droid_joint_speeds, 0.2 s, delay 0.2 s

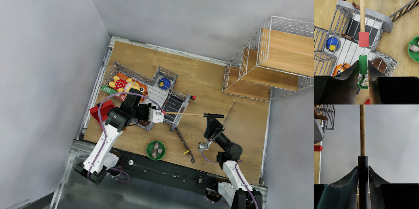R joints 11 79 22 68 -47 -90, 342 -139 237, 52 84 12, -18 -3 98, 18. L joints -16 82 87 -62 37 59, 298 141 252, 25 -71 -66, -97 -16 -19, 14. Camera 172 93 1117, 19 4 -98, 23 -97 0

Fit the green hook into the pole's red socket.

[0.00, 0.00, 0.00, 0.00, 0.00, 0.00, 1.00, -0.01, -0.01, -0.01, 0.01, 0.00, -0.01, 1.00]
